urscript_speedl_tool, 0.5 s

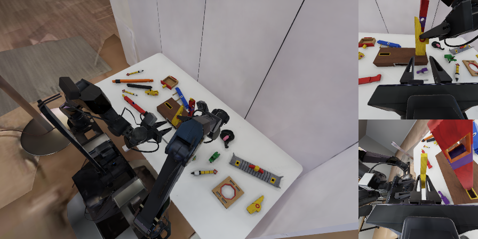R 3 713 507, -73 29 62, 61 68 40, 12. L -56 733 471, 79 25 56, 59 -8 -80, 40. Camera 900, 0 82 57, 100 0 0

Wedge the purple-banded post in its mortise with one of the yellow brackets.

speedl(in_tool([0.000, 0.000, 0.000, 0.00, 0.00, 0.00]), a=5) # right
rq_move(255) # right
speedl(in_tool([0.000, 0.000, -0.003, 0.00, 0.00, 0.00]), a=5) # left
rq_move(147) # left
